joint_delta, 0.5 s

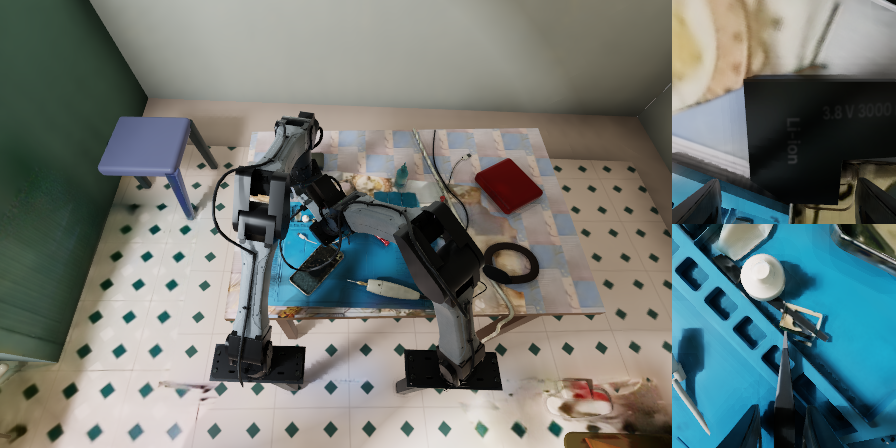R joints 41 117 76 -26 -1 -4, 341 85 23, 28 27 -92, 71 -70 1, 22. L joints -9 139 119 -71 -2 -33, 462 153 30, -1 5 -100, 40 -91 -5, 67. Camera -92 36 865, 47 2 -88, 3 -100 -1

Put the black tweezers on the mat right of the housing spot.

R500507514503501498501 L500512512501500510499
